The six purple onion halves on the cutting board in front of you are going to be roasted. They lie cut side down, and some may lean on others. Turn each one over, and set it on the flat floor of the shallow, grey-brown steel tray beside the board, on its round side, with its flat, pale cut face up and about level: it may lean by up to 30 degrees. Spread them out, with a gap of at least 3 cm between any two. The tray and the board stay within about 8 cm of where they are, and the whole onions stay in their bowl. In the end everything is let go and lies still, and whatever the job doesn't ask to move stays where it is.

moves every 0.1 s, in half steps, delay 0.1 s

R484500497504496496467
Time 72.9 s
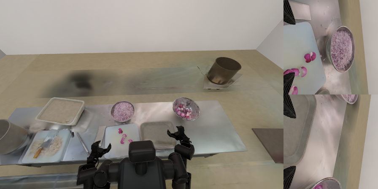C552 R578782352475558578595497532095e572773230 L414784319518557580597501478095e429746187

R468500492509492491467
R435510480520478477471
R408516472530466466486e491432365
R389538454537454456500e534400354
R383550446542446445500
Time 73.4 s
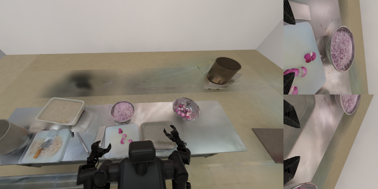C552 R561780350470543585581464547062e572765215 L414784319518557580597501478095e429746187

R377558446549438435500e596410442
R367558445553432433500e613436490
R373562445549432435500
R391552456550438437500
R400542467554440438500
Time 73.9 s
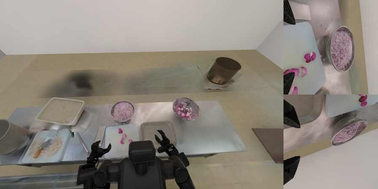C552 R532791339445527579515410541062e591752210 L414784319518557580597501478095e429746187

R402538471554440438500
R403536475556438438500
R403534477556438438500
R405534478556438438500
R403530477558438440500
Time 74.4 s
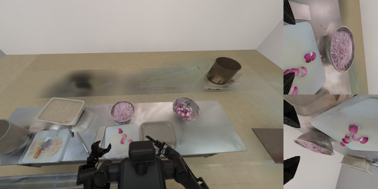C552 R508802332424532556451415483062e600757227 L414784319518557580597501478095e429746187

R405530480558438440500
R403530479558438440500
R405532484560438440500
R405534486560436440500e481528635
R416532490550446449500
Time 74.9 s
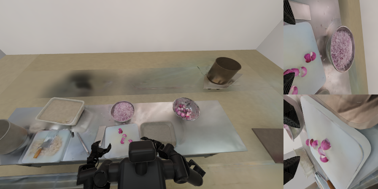C552 R486815325424555533446474420062e601763251 L414784319518557580597501478095e429746187

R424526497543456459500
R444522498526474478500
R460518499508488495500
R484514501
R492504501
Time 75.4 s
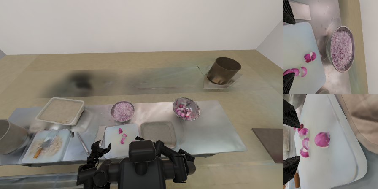C552 R475821324428563530461499408062e594767267 L414784319518557580597501478095e429746187

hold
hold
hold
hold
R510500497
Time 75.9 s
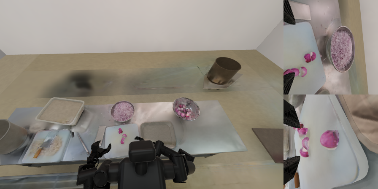C552 R475821325428563529461499408062e595767267 L414784319518557580597501478095e429746187

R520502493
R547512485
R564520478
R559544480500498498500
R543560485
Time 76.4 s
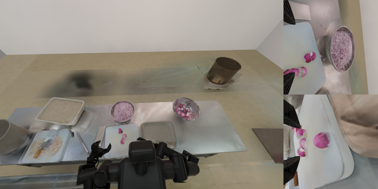C552 R484824322427562530462500407062e601763264 L414784319518557580597501478095e429746187

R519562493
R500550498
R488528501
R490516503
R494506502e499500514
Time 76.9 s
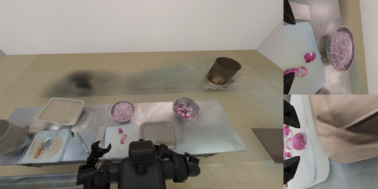C552 R485834321428563529462500407062e601763263 L414784319518557580597501478095e429746187

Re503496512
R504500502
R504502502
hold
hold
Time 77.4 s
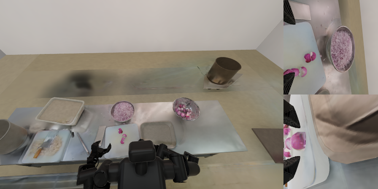C552 R484834322428563529463500407062e601763264 L414784319518557580597501478095e429746187

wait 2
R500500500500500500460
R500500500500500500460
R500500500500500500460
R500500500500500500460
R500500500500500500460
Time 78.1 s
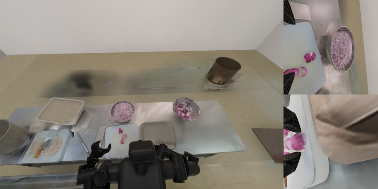C552 R485834322428563529463500407042e601763264 L414784319518557580597501478095e429746187

R500500500500500500460
R502486502
R506472504
R525450522489514507490
R544440537477526514490
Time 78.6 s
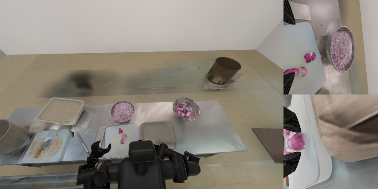C552 R486829322427562529459495409042e603762263 L414784319518557580597501478095e429746187

R563452548456546527490
R570466555439562538490
R576484555431568541490
R575490553431568543490
R573496553429568547490
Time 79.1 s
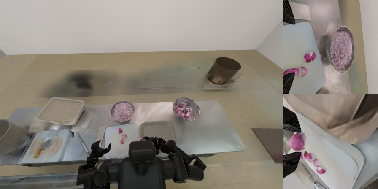C552 R502820335424554535435437457042e606759255 L414784319518557580597501478095e429746187

R573500551428566549490e494504470
R573506549428562551490e491506479
R571510549428560551490
R569512549426558553490
R567512549426556557490
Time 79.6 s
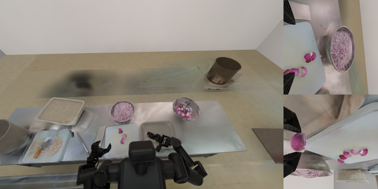C552 R518820347422544545474413541042e603762249 L414784319518557580597501478095e429746187

R569518551428554559490
R567520551428552561490
R565524551430548561490
R563526548432544562490
R557532546440538554490
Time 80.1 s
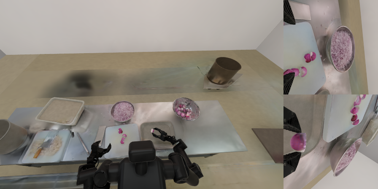C552 R535825359423534554542464583042e597767250 L414784319518557580597501478095e429746187

R551534544449532549490
R538538535468522534490
R532544530483512519490
R517534519493506508490
R505522514
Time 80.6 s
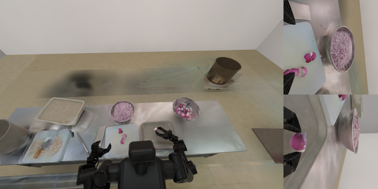C552 R545835366424530558561501579042e591770256 L414784319518557580597501478095e429746187

R498510506
R498504502
R496498502
R496498502
hold
hold
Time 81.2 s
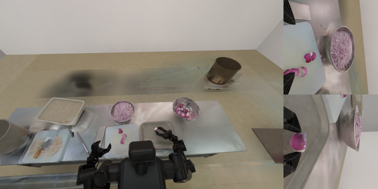C552 R545837366424530558561500579042e589771258 L414784319518557580597501478095e429746187

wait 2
R500498500500500500526
R500496500500500500526
R500484498500500500523
R502472494500500500510
R477440486502498498500
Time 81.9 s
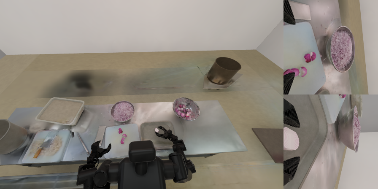C552 R544833366424529558561500580066e591770256 L414784319518557580597501478095e429746187

R447418476504496494500
R410418466530476472500
R393438459551458451500
R384454462560448446500
R390464468564444444500
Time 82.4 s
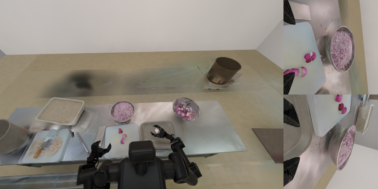C552 R522817359420536549534459585066e596767252 L414784319518557580597501478095e429746187

R393470475570440449500
R395474477572438451500e494502562
R401484481571438455500e487504573
R397480485573436461500
R401486487573432463500
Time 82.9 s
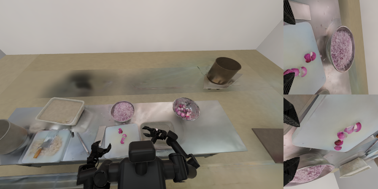C552 R496814352417548529465415540066e595766267 L414784319518557580597501478095e429746187

R399488487575430465500
R401492489574428469500
R397494485574426471500
R399500489574426475500
R395504485572424479500
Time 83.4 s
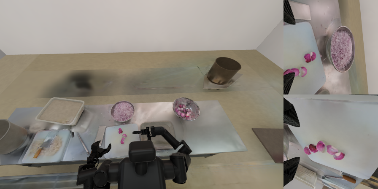C552 R472816347420559511444433451066e586763289 L414784319518557580597501478095e429746187

R409514486559434484500
R419522486549444489500
R448528492526470494500
R466528494506492498500
R488518499
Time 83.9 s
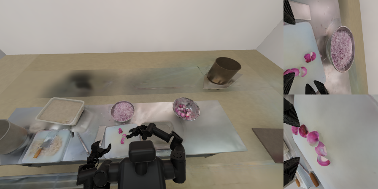C552 R456821344423564502465461415066e575759303 L414784319518557580597501478095e429746187

R496508496
hold
hold
R490514499500498500500
R482526501
R474536498500496500500
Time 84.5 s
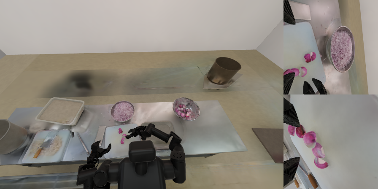C552 R454825344423564502465461415066e571760303 L414784319518557580597501478095e429746187

R470540500
R476536498
R482526499
R490512499
R496504498
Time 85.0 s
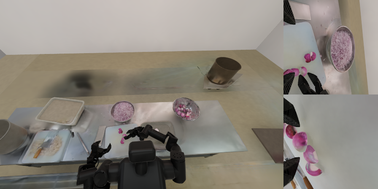C552 R449832344423564501467461414066e565761303 L414784319518557580597501478095e429746187

hold
hold
hold
R500502500500500500460
R500502500500500500460
R500502500500500500460
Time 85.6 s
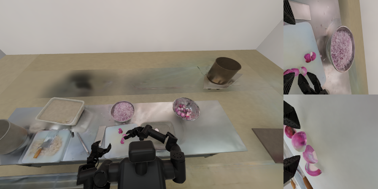C552 R448832344423564501467461414046e565761303 L414784319518557580597501478095e429746187

R500500498500500500460
R500500500500500500460
R500500500500500500460
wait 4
R504488502
R508476503
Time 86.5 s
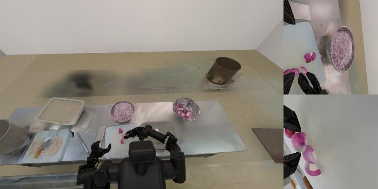C552 R449832344423564500467461414046e567761302 L414784319518557580597501478095e429746187

R539458513496508502490
R567448521490518503490
R600458529471542508490
R614468528455562513490
R625488524449570517490
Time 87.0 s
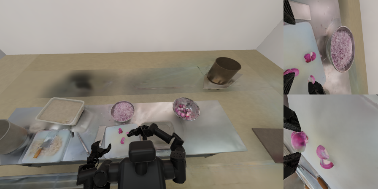C552 R465820348421560509449443436046e580762295 L414784319518557580597501478095e429746187

R621494520447572518490
R621502518444572522490
R619502518446572526490
R621510514446572530490
R617512512448570533490e543496397
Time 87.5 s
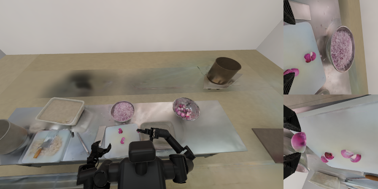C552 R493817355421551534448415508046e595765271 L414784319518557580597501478095e429746187

R618516510447568537490e533492404
R616516510449566539490
R615518512451566543490
R613516512455564547490
R613518512456564551490
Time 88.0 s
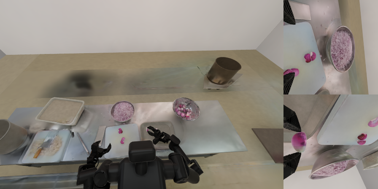C552 R522819360431543558504422562046e598765249 L414784319518557580597501478095e429746187

R615522516458564551490
R613524516462562556490
R613524516466562560490
R617532518468560560490
R615534518472556560490
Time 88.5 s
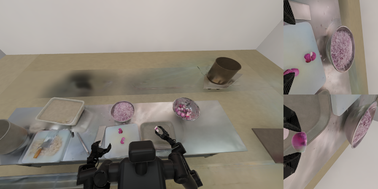C552 R550824365449534579572466561046e591768237 L414784319518557580597501478095e429746187

R603536517480548553490
R591538516485542545490
R567538515492524528490
R551540513497510512490
R533530510500506504490
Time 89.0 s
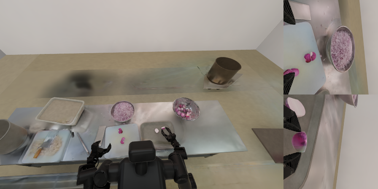C552 R570834368462530588592499540046e583772237 L414784319518557580597501478095e429746187

R516520507
R504508504
R500502504e509498509
R498496504e512496505
hold
